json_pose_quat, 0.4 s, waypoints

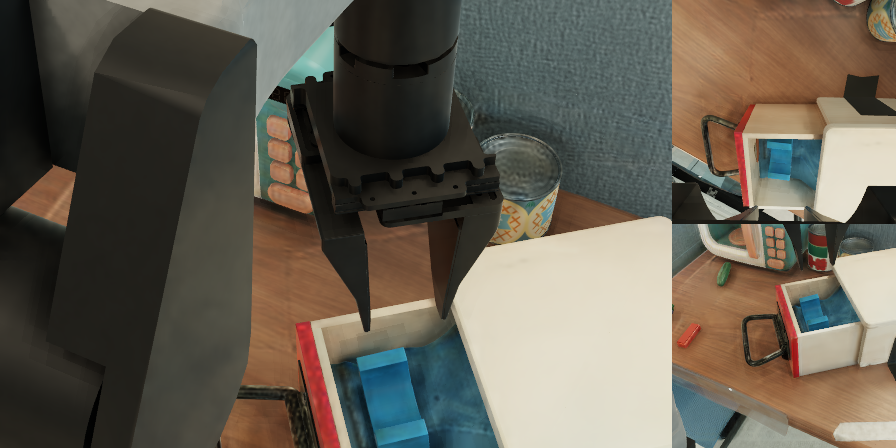R 320 -27 150, -6 -2 -100, 60 -80 -2, 39. Camera 12 -132 603, 58 27 -77, 43 -90 0
{"arm": {"position": [0.320, -0.027, 0.150], "rotation": [0.002, 0.948, 0.317, -0.031], "gripper": 0.039}}

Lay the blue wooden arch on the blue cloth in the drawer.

{"arm": {"position": [0.321, -0.026, 0.155], "rotation": [0.005, 0.948, 0.317, -0.022]}}
